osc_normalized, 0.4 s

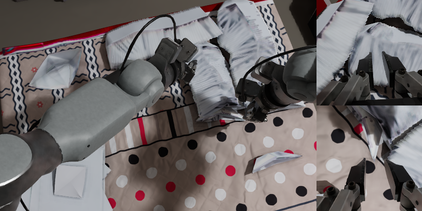R 425 -286 62, 12 14 -98, 75 -66 0, 27. L 600 -201 72, 35 -55 -76, -85 -53 -1, 14. Camera 150 42 1137, 32 -11 -94, -32 -95 0

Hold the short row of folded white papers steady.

[-0.006, 0.004, -0.003, 0.002, 0.003, 0.000, 0.46, 0.000, 0.000, 0.001, 0.009, -0.004, -0.001, 0.97]
